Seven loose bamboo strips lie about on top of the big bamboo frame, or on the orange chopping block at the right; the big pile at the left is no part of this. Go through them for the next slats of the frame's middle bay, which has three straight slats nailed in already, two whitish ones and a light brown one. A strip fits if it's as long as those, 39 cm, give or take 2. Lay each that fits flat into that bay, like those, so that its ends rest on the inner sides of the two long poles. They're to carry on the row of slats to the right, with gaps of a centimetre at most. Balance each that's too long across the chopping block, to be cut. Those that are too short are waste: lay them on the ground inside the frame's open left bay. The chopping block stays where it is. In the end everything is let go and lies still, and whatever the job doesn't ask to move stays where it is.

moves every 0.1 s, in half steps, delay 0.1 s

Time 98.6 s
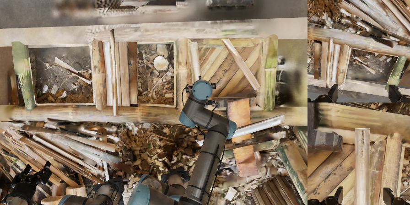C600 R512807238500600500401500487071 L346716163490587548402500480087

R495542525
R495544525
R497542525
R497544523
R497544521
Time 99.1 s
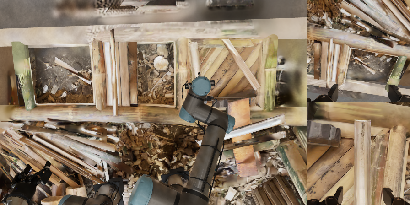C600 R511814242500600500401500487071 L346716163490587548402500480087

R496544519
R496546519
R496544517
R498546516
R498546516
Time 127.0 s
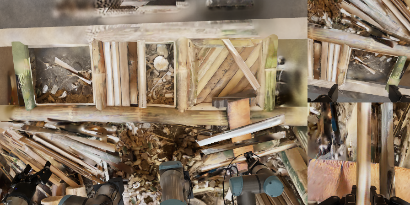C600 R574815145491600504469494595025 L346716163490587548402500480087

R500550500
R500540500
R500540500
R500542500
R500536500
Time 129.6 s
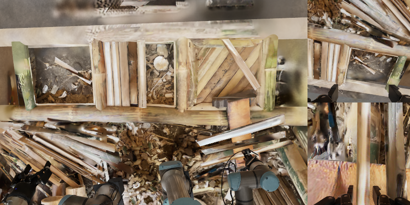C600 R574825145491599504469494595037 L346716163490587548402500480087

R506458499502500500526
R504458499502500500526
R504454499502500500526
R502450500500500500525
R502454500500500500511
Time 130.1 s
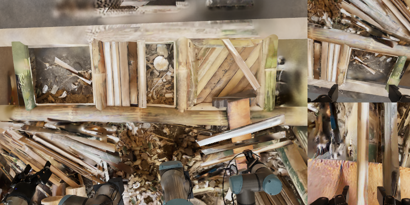C600 R575818145490599504469493595058 L346716163490587548402500480087

R502454500
R502452500
R502450500
R502448502
R502454502
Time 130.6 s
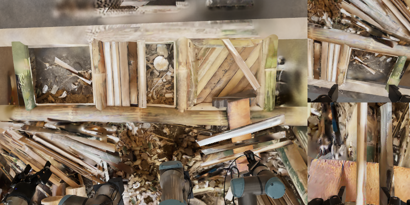C600 R575812145490599504469493595063 L346716163490587548402500480087

R502466502
R502476500
R502486500
R502492500
R502494500
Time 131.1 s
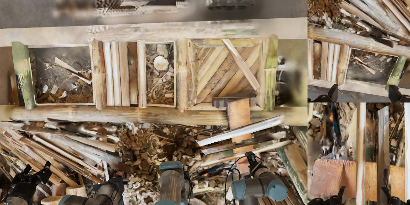C600 R575807145490599504469493595063 L346716163490587548402500480087

R502496502
hold
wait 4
R505500507500494498500
R520494528500480498500
R542488563501460496500
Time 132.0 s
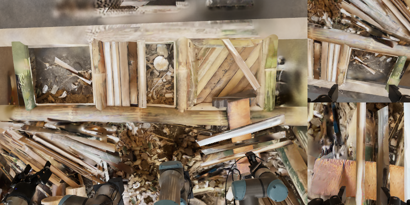C600 R575806145491599504469493595063 L346716163490587548402500480087

R566482606501436496500
R585478658503412496500
R594476712503390494500
R591480765503370494500
R565488719503396494500
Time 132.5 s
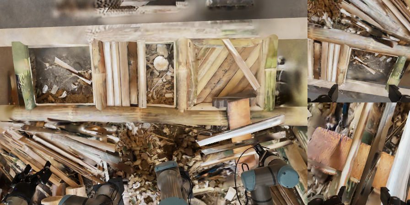C600 R585803163492600502438493578063 L346716163490587548402500480087

R547496754503386494500
R523504783503378494500
R510506731503402496500
R488514766503392496500
R458524786503386494500
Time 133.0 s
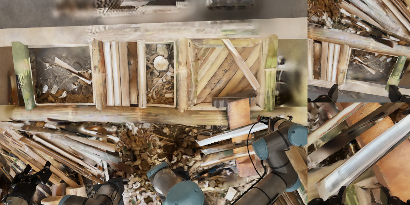C600 R593802201495600500404495529063 L346716163490587548402500480087

R459522729501408496500
R435528746501402496500
R415534745501402496500
R428528691501424496500
R417532684501426496500
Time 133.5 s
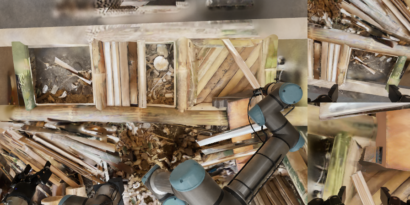C600 R586805238498600500403498477063 L346716163490587548402500480087

R418530658501434496500
R430526628500446498500
R449520589500462498500
R467514553500478500500
R483510526500488500500
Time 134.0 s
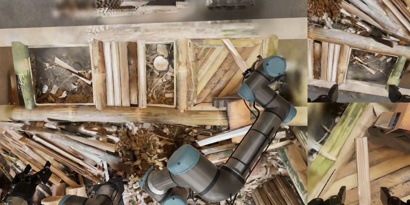C600 R575808261500600500415500448063 L346716163490587548402500480087

R491508511
R497506504
R498506502
R498504500
hold
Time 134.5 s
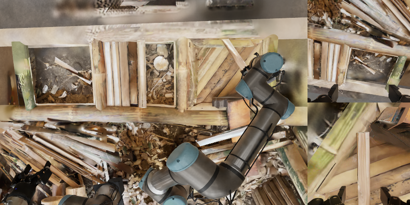C600 R574809263500600500417500445063 L346716163490587548402500480087

hold
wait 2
R498512500508500499500
R496524501516500498500
R494534501524500497500
R496524501520500497500
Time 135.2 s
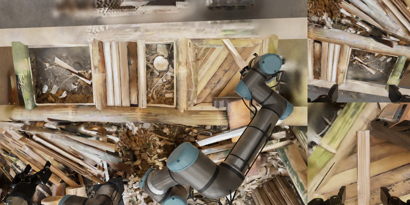C600 R573811264500600503417502444063 L346716163490587548402500480087

R494528501524500497500
R494530501526500497500
R492534501528500496500
R494526501524500497500
R494528501524500497500
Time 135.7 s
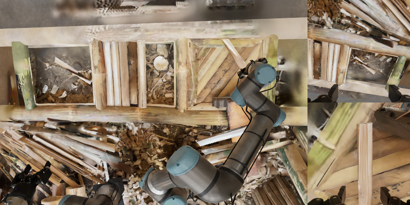C600 R572817264502599517417511445063 L346716163490587548402500480087

R494530501526500497500
R494534501530500496500
R496526501524500497500
R496528502518500498500
R498530502510500499500
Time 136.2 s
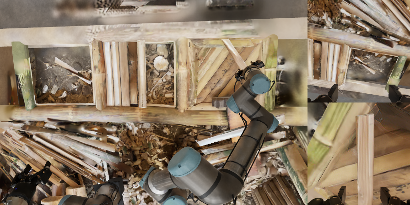C600 R571822264503596529417519447063 L346716163490587548402500480087

R501536504
R500544502
R501548504
R501548504
R501544504
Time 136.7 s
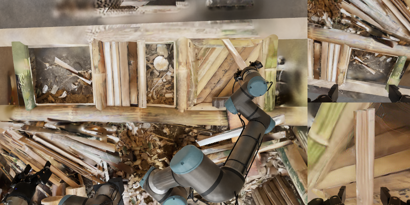C600 R571828265503595531417520447063 L346716163490587548402500480087

R501544504
R502544504
R502538504
R502534504
R502528504
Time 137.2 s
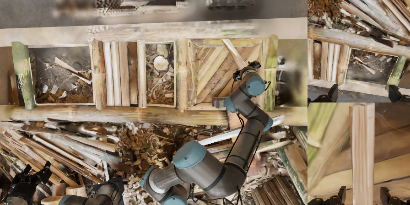C600 R571834265503595531417520447063 L346716163490587548402500480087

R502520504500500500460
R502512504500500500460
R502506502500500500460
hold
R500500502500500500460
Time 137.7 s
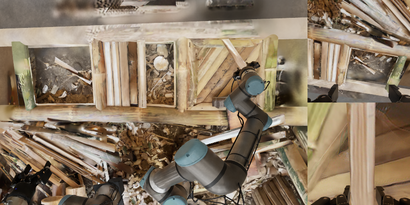C600 R571837265503595531417520447038 L346716163490587548402500480087

R500498502500500500461
R500498502500500500461
R500498500500500500461
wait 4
R500492500
R500484500
R500472500
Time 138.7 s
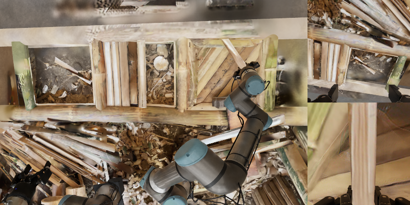C600 R571837265503595531417520447038 L346716163490587548402500480087

R500462500
R500456500
R500452500
R500450500
R502452502
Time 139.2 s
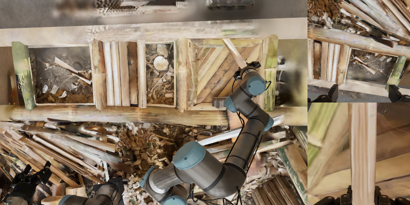C600 R571832265503595531417520447038 L346716163490587548402500480087

R502452502
R502450502
R502450502
R502448502
R502448502
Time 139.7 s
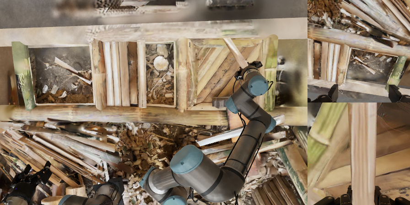C600 R571824265503595531417520447038 L346716163490587548402500480087

R502452502
R502464502
R502476502
R502484502
R502490502
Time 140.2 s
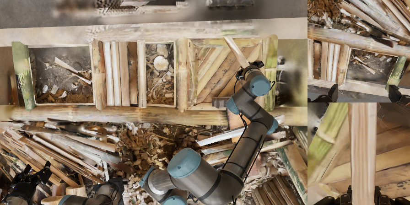C600 R571819265503595531417520447038 L346716163490587548402500480087

R500494502
hold
hold
hold
hold
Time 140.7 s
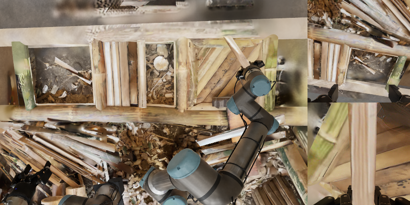C600 R571818265503595531417520447038 L346716163490587548402500480087

R491502507
R463502529
R417502561498496502490
R358502601497494506490
R290504636495490509490
R319504614495490507490
R265504629493488509490
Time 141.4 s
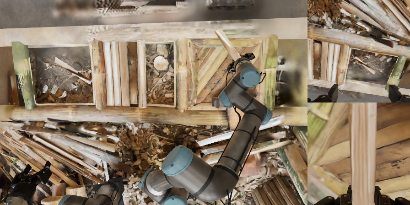C600 R553817279500595530418518445038 L346716163490587548402500480087

R319504594495490507490
R250504611493488507490
R303504582495492505490
R220504597491488507490
R277504571493490505490
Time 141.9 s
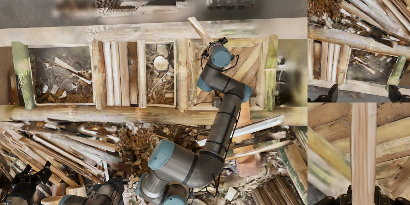C600 R524817293496596528421514441038 L346716163490587548402500480087

R187502577491488505490
R253504554493490505490
R160502552491486505490
R234504533493490505490
R299504520494492503490
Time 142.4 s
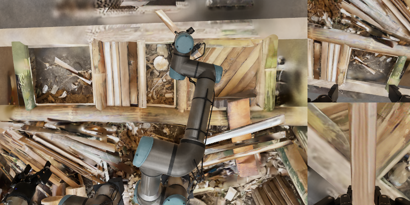C600 R483817304492597524424510435038 L346716163490587548402500480087

R220504506492490503490
R280504500494492501490
R165504481490488501490
R231504478492490501490
R295504478494492501490
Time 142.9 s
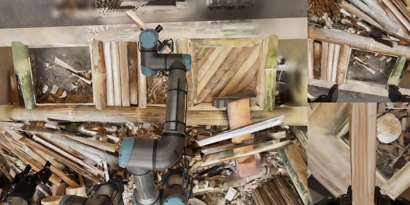C600 R444816306489597521427506431038 L346716163490587548402500480087

R219504450492490501490
R280504456494492501490
R176504415492488501490
R242504427494490501490
R306504438494492501490
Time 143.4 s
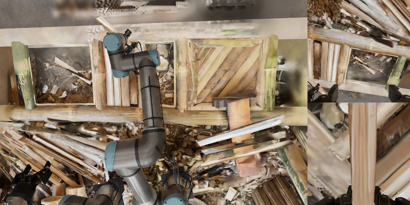C600 R404816300488598517431504428038 L346716163490587548402500480087

R247504400494490499490
R306504418494492499490
R223504367492490499490
R282504389494492499490
R232504345494490497490
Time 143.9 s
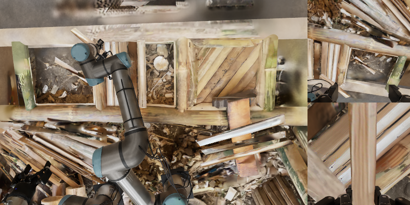C600 R365815285487598513435501424038 L346716163490587548402500480087

R296506377496492499490
R265504339494490497490
R327506375496492499490
R307504348496490497490
R309504335496490497490
